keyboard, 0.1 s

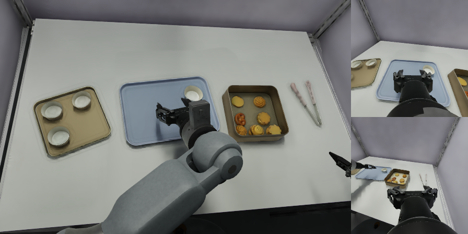R 540 547 200, -26 58 78, 94 -3 33, 102. L 83 649 354, -23 63 74, 96 1 29, 76. Camera 718, 14 90 42, 99 -15 0

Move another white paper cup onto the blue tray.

L> a13 f1 s7 q2
